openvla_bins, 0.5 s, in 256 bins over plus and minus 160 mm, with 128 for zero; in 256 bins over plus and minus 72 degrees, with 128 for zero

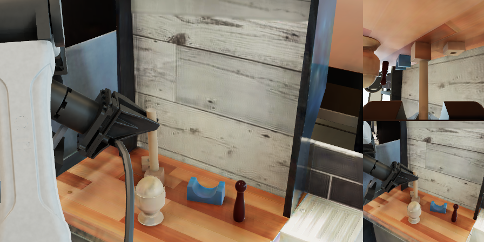R -49 1 859, 81 44 39, -16 -46 87, 13. Camera 531, 0 -88 -47

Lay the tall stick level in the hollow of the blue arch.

156 131 105 157 138 161 0
